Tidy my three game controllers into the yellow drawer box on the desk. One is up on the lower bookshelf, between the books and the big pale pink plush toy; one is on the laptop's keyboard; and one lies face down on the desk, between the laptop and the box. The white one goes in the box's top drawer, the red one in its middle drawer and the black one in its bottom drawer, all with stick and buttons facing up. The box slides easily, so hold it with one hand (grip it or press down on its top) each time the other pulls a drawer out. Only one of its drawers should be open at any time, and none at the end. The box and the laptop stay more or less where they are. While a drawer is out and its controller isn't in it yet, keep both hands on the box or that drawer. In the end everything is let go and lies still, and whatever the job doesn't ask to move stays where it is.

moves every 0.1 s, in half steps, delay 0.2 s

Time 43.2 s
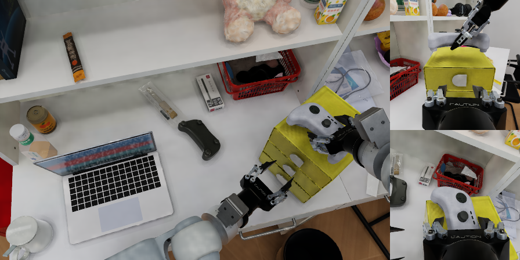C562 R578666340490574566586473543072e645555250 L560683318572532562566499425056e424669231

hold
hold
hold
hold
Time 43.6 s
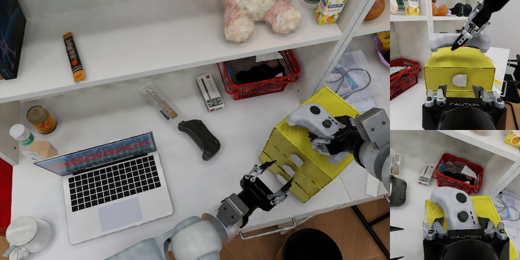C562 R579666340490574566586473543072e646555250 L560683318572532562566499425057e424669232

hold
L516510513
L530520524
R502510502 L535520529
R503520505 L533516529
R505530503e516530522 L529506526
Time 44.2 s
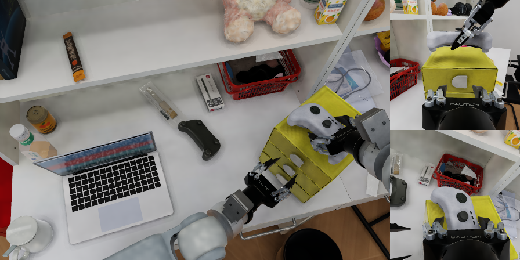C562 R579666340490574567586473543072e646556250 L563685321572532562566499425057e427671234

R507528505e518536520 L526504522
R504522503 L514504511
R504516503 L505504503
R502508502500502498514 L502504500500500500460e496492509
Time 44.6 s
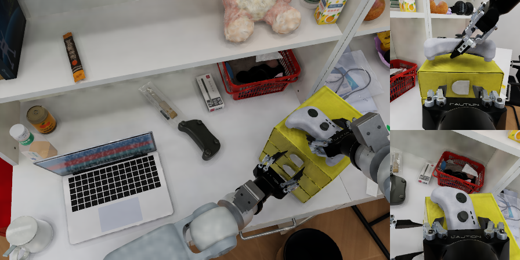C562 R579670340490574566586473543072e648560253 L569686326572532562566499425057e433672239

R502504502500502498514 L502502498500500500460e496492509
R502502502500500500512e506508499 L500502500500500500460
R502504500498500500505e507508497 L498502500500500500464
L498502500500500500464
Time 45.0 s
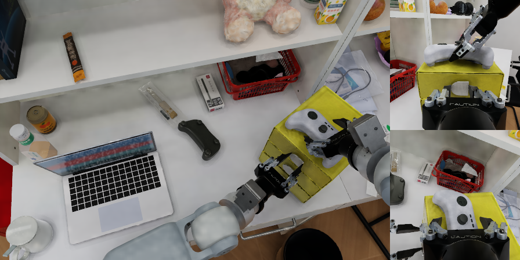C562 R579672341490574567586472543082e648561254 L569686326572531562566498425038e433672240

L500504500500500500464
R504502499
R502506500493496503500
R498508502487490505500
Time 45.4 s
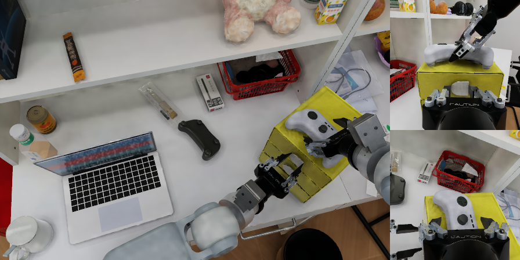C562 R579672341490574566586473543083e649562254 L569686326572531562566498425038e433672240

R500508508482486509500
R500508508478484510500e518514481
R504508511478484510500e512512492
R501506515477484512500 Le494490509
